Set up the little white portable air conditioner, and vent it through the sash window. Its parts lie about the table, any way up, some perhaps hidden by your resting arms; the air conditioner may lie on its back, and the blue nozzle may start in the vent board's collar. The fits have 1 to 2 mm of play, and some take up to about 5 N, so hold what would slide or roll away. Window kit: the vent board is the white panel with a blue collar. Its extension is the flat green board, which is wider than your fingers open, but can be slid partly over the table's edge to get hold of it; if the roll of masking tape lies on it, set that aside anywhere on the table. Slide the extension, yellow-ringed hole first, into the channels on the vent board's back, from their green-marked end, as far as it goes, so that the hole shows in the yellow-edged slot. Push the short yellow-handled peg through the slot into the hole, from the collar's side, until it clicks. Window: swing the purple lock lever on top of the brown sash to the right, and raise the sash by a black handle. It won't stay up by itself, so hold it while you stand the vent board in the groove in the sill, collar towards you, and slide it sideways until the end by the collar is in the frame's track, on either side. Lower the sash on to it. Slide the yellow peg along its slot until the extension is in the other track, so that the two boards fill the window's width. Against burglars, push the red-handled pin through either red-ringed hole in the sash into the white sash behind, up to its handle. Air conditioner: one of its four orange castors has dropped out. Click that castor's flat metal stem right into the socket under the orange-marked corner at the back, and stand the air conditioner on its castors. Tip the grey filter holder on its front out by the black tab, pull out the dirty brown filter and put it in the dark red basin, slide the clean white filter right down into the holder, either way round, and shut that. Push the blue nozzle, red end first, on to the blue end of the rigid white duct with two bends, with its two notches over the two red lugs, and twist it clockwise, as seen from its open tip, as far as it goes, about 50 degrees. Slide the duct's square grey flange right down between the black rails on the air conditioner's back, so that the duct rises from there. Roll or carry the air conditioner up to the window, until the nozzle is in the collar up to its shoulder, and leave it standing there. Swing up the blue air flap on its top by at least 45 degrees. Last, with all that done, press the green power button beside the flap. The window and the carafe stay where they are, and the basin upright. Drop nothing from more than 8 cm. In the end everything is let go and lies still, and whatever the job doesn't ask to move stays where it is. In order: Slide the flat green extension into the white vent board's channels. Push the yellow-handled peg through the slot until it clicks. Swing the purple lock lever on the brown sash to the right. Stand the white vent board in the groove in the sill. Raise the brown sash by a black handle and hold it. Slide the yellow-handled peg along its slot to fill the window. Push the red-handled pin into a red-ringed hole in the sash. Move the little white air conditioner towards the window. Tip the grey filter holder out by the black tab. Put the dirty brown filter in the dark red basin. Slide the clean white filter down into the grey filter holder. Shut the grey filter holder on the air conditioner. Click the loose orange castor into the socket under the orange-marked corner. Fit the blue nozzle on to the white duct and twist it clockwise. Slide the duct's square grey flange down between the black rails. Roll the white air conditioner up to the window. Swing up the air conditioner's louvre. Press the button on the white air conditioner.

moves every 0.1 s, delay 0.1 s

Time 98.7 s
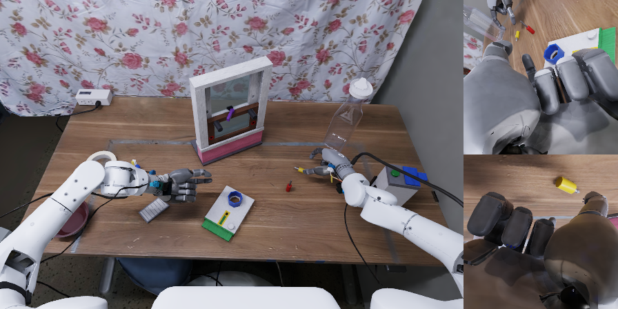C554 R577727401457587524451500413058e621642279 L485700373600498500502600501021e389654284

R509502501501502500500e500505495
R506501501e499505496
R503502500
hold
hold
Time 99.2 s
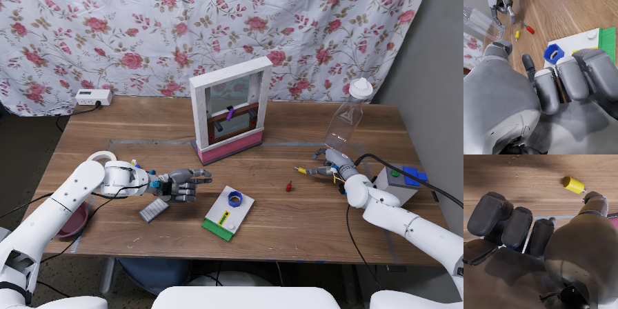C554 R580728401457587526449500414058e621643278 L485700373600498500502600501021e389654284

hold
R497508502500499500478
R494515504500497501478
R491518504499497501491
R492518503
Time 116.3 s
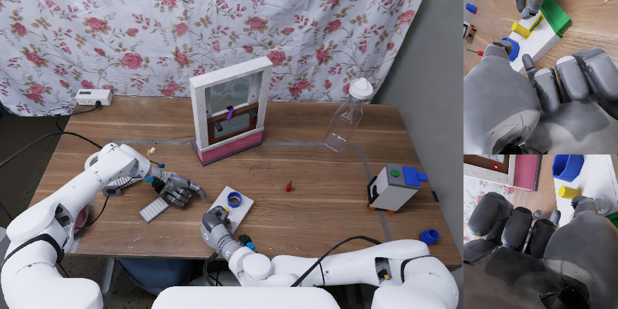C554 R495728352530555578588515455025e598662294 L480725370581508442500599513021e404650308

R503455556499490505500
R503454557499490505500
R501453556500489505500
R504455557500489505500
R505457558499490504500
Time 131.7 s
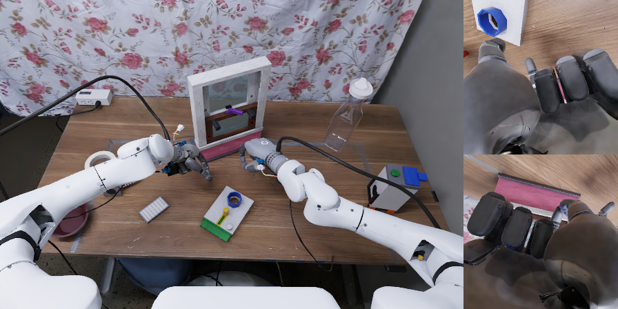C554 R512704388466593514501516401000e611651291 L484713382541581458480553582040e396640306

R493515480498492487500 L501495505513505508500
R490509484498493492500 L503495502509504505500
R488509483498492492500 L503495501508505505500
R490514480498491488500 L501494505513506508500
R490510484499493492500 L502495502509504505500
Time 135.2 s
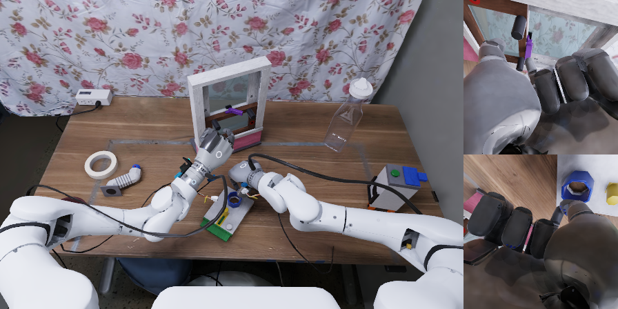C554 R508719371499600502525502403000e606649299 L493687403484532593561429535040e402643310

L499500504506503504500
L499502501502501502500e499506496
L499502500e498505495
L498502500
hold
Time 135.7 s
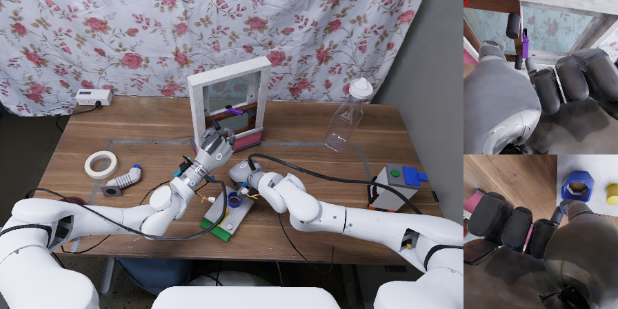C554 R508719371499600502525502403000e606649299 L494687404486525596566430527040e402644309

hold
hold
R499503500500501500540
R499505499500502500540
R500508498500502500540
R501511497499502500532
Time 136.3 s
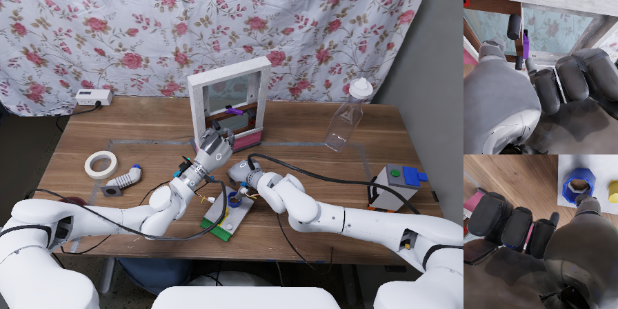C554 R508719372498600503524503403039e606649299 L493687404486525596566430528040e402645309

R501512497499502500522
R500511498499502499509
R500511497499502499500
R500511497
R501516497499502500500
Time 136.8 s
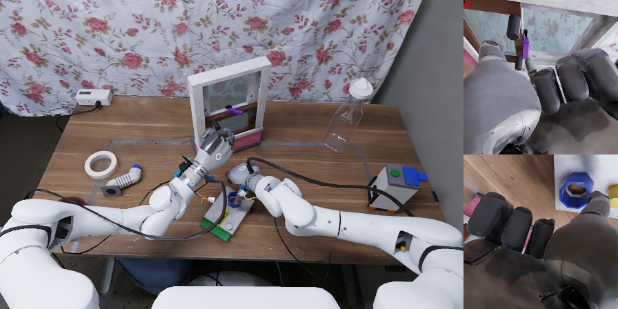C554 R508723372499600502521502402065e604651299 L493687404486525596565430528040e402645309

R501518498
R501518497
R501515498
R501510498
R501509498
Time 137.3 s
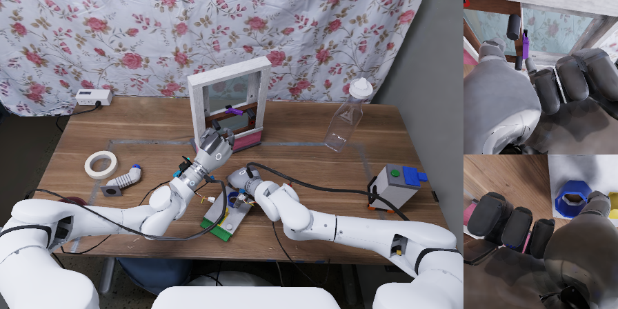C554 R508728372498600502520502402065e603654298 L493687404486525596565430528040e402645309

R500510498
R500512498
R500512497
R501510498
R501507498
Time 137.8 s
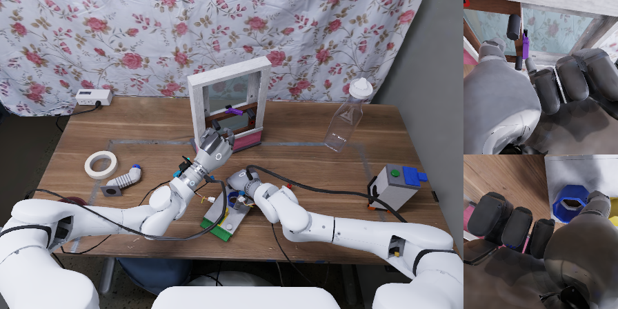C554 R508732372498600502520502402065e602655298 L493687404486525596566430528040e402645309

R501505498
R500504497
R500503497
R500503498
R500503498
R501502499
R501502499
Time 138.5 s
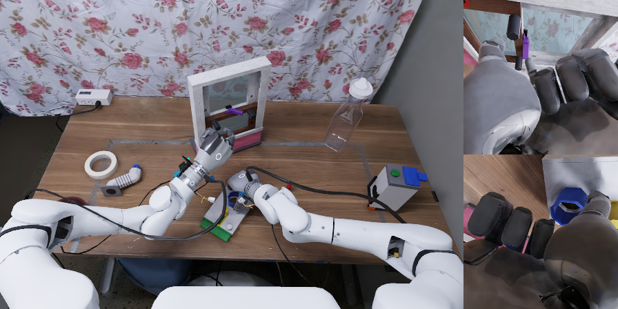C554 R508733371498600502520502402065e602656297 L493687404486525596566430528040e402645309

hold
R500501500500500500460
R499500501500500500460
R499500502500500500460
R499499502500500500460
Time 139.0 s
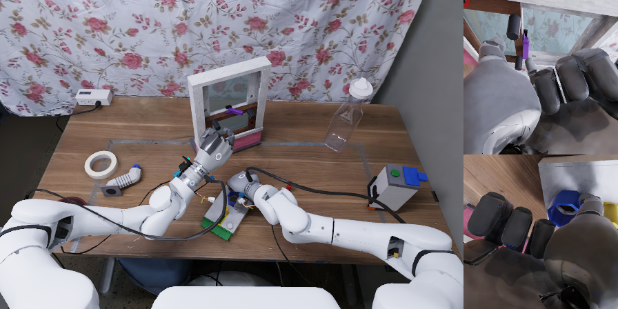C554 R508733371499600501520502402045e602656297 L493687404486525596566430528040e402645309

R499499501500500500460
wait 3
L497502510
L495504518
L494504521
L497502514
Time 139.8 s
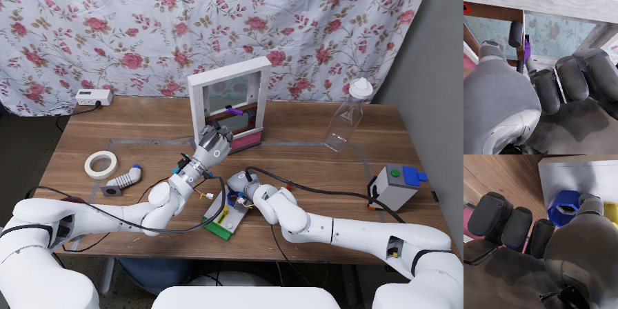C554 R507733371499600501520502402045e602656298 L492688409486525596565430528040e403645310

L498502511
L499503510
L500502510
L500502509
L500501507
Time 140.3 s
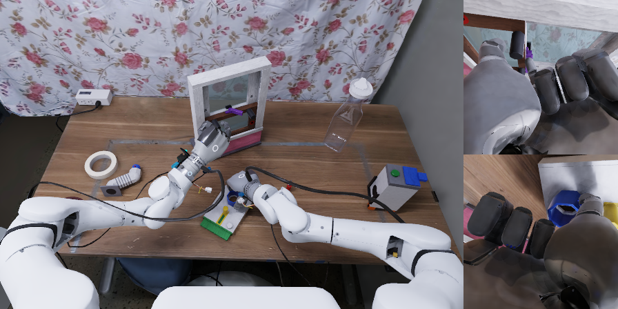C554 R507733371499600501520502402045e602656298 L491689414486525596566430528040e405646311

L500501506
L500501507
L500502508
L500501505
hold
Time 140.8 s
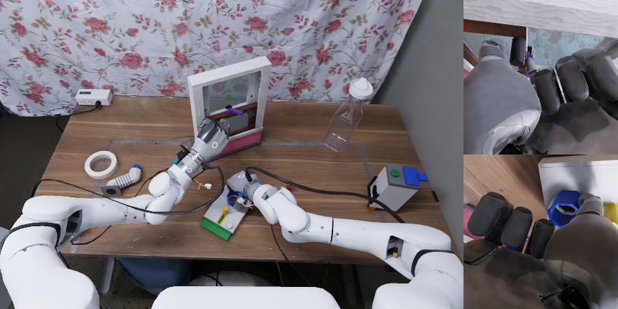C554 R507733371499600501520502402045e602656298 L490690417486525596566430528040e406646312

hold
hold
L501500500501500500460
L500500500501500500460
L499501500500500500487
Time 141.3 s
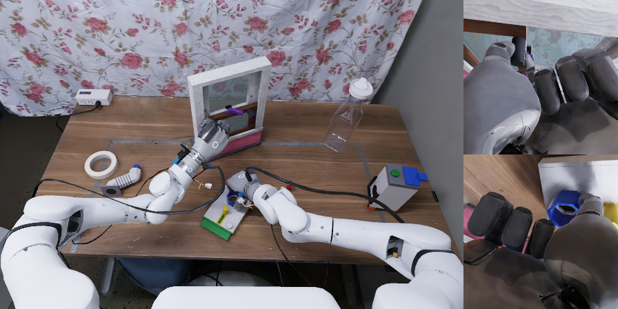C554 R507733371499600501520502402045e602656298 L491690418486524596566430527016e406646312

L499501500500500500487
L499500500500500500487
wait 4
L499494500
L499488500
L499478500
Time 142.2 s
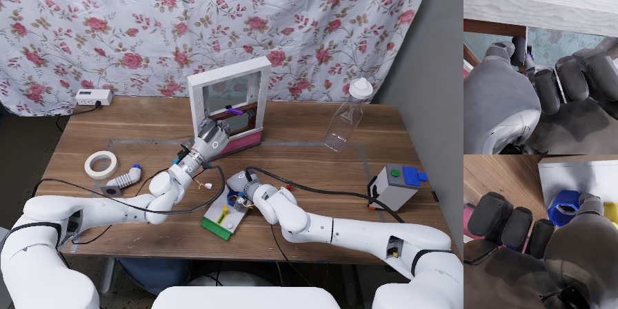C554 R507733371499600501520502402045e602656298 L491689417486525596566430528016e406646312

L499471500
L500466500
L500464501
L500463501
L500462501
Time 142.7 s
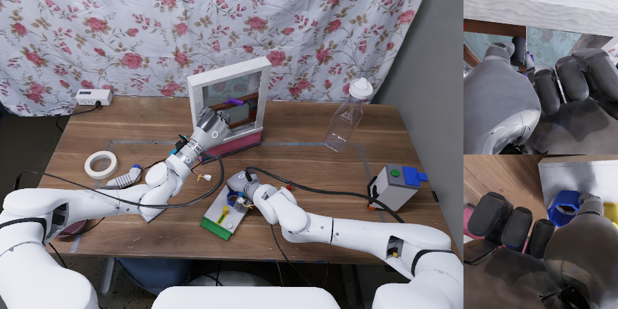C554 R507733371499600501520502402045e602656298 L491677417486525596566430528016e401638312

L499462500
L499461500
L500461501
L500460501
L500472501e494494496
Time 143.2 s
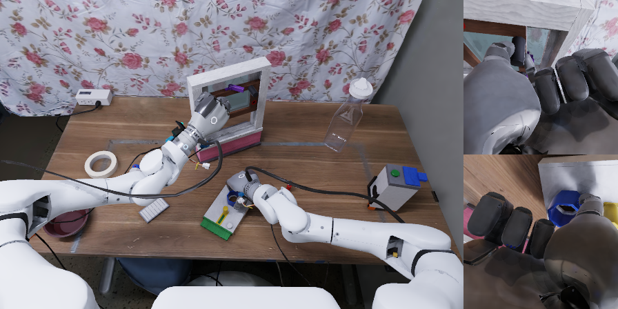C554 R507733371499600501520502402045e602656298 L490662417486526596566430528016e396630311

L500484501e497500497
L500492501
L500493501
L500493501
L500493501
L500494501
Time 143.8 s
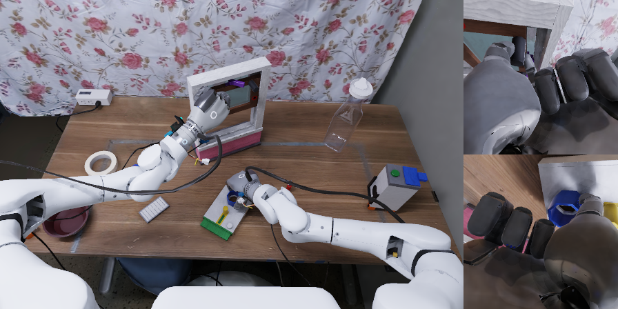C554 R507733371499600501520502402045e602656298 L491658417486525596566430528016e395629310

L500495501
L500495501
L500496501
L500497501
L500498501
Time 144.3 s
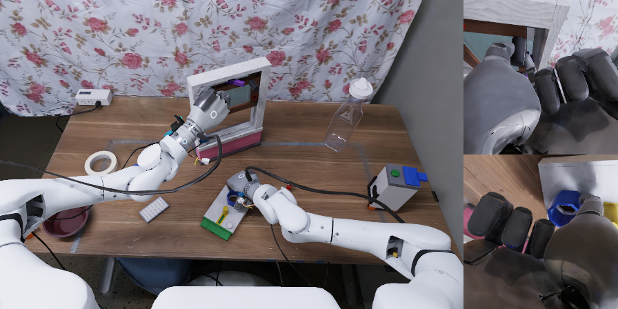C554 R507733371499600501520502402045e602655298 L491657417486525596566430528016e395629310

L500498501
L500498501
R500485500 L500496501
R500470500 L500493501
R499473502 L500494501
R500476503506496499490 L500496501
R501478498510493496490
R500478493513490495490
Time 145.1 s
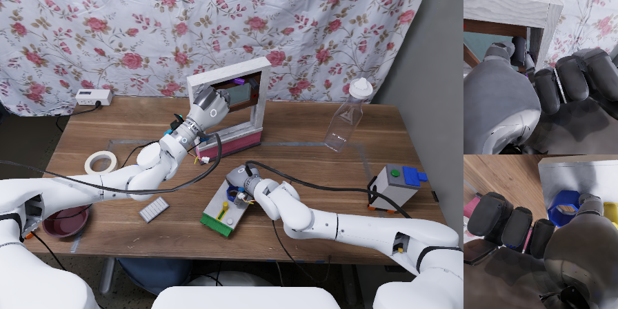C554 R507723371501600506523506403045e604652298 L491656417486525596566430527016e395628310

R499482490513489495490
R501485489514488494490
R500484489514488494490
R500484489514488494490
R500484490514488494490
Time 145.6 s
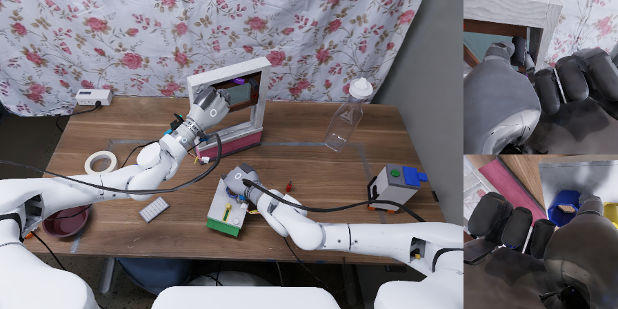C554 R507713368507594532543526414045e610648295 L491656417486525596566430527016e395628310

R501485491514488494490
R501485491514488494490
R501486493514488493490
R501488494513488493490
R501490497513488492490
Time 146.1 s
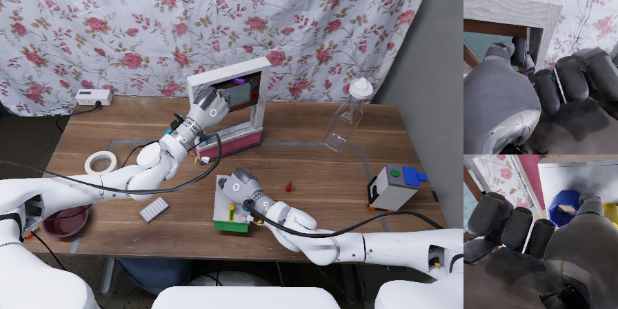C554 R506705365507582557564540435045e615644290 L491656417486525596566430527016e395628310

R502490499513489492490
R501492501513489492490
R502494504513489491490
R502497506512488490490
R502497508512489489490
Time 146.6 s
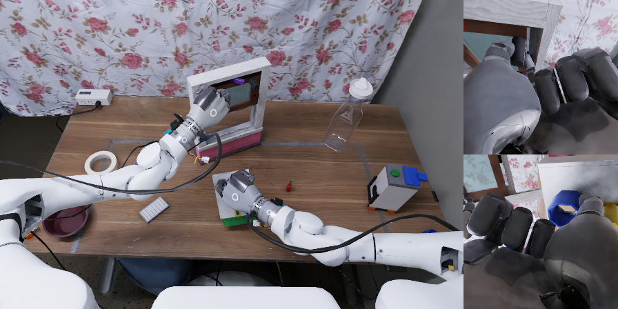C554 R505700364503565576582542460045e618640288 L491656417486525596566430527016e395628310

R503498511513489489490
R502499511512489489490
R503501512512489488490
R502499513512489489490
R501500513512489489490
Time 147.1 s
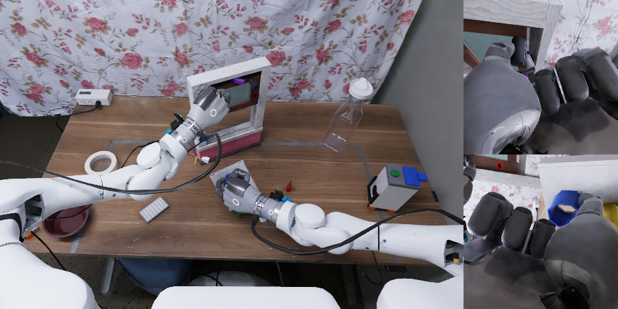C554 R505700369497547588595530487045e619636289 L491656417486525596566430527016e395628310

R501500514512490488490
R500500514511490488490
R499498515511490487490
R499498516511490487490
R499497517511491487490
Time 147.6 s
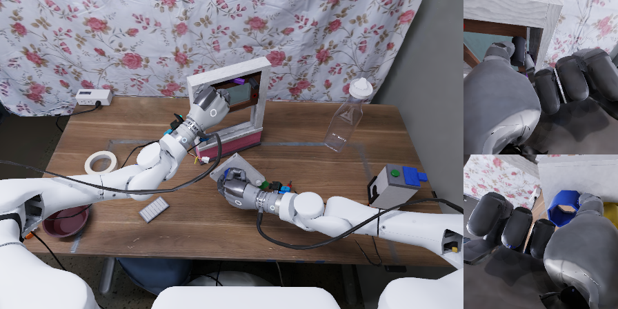C554 R505700375488531594599509510045e617633293 L491656417486525596566430527016e395628310

R500498518511491486490
R499497519511491486490
R499497520511492485490e493497511
R499498520511493485490e492497512
R498496521511493486490
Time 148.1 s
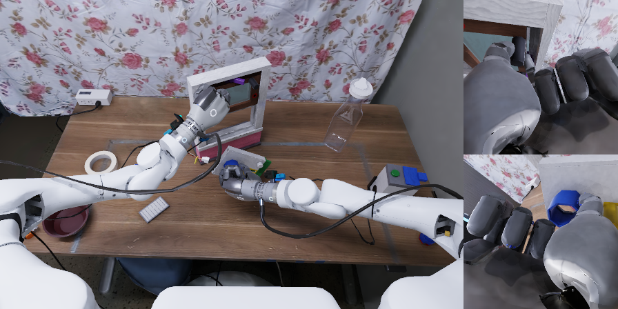C554 R504700383479517596595479525045e614631299 L491656417486525596566430527016e395628310

R498496521511493485490
R499497521511493484490
R499498520511493484490
R499498520511493485490
R499498521510493485490
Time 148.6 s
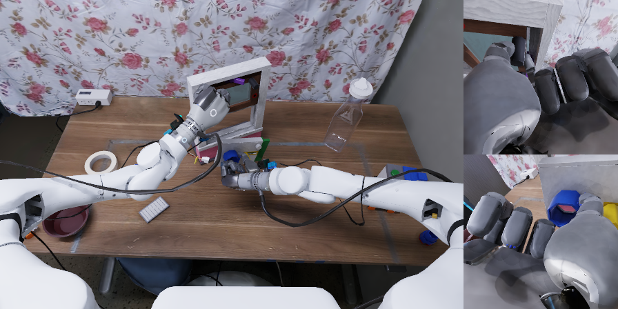C554 R504700392469506595581450530045e610628306 L491656417486525596566430527016e395628310

R498498521509494486490
R497498520508495489490
R497498514505497493490
R498499512502499497490
R497499511
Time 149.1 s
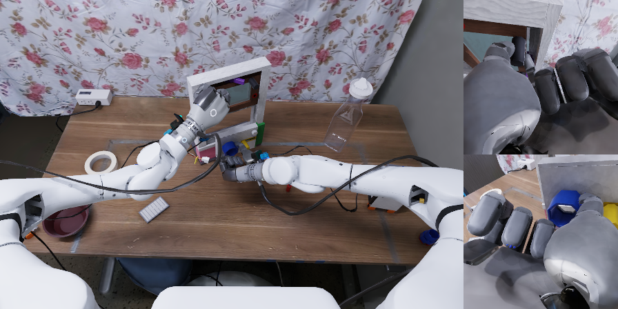C554 R503700400462501592568432529045e604625312 L491656417486525596566430527016e395628310

R497499510
R496497509501500500490
R497498508e493494506
R497498508e493494506
R498498509
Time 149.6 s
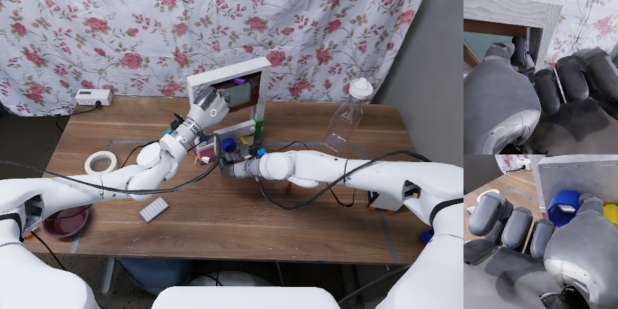C554 R501700404462501592567432529045e601624314 L491656417486525596566430527016e395628310

R499498507
R499499503
hold
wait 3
R497499507500499499490
R494499511
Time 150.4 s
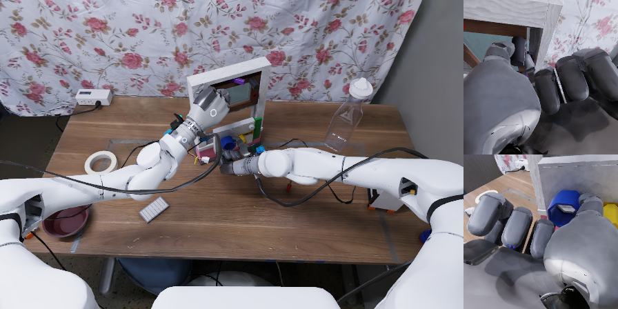C554 R501700406461501592567432529045e600623316 L491656417486525596566430527016e395628310

R493498513
R496498508
R497500506
R497501505499499500490
R496501506
